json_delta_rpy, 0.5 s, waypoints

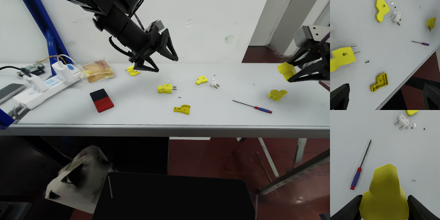R 338 -331 136, 35 46 -82, 94 -15 32, 46. L 380 22 138, 15 -69 -71, -33 -71 62, 79. Camera -6 4 338, 69 3 -72, 3 -100 -2

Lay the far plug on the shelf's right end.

{"right": {"position": {"x": -10.3, "y": -62.6, "z": -39.0}, "rotation": {"roll": -14.0, "pitch": 12.1, "yaw": 0.8}, "grip": 0.39}, "left": {"position": {"x": 3.3, "y": 9.1, "z": -37.7}, "rotation": {"roll": 16.7, "pitch": -2.7, "yaw": 3.8}, "grip": 0.87}}
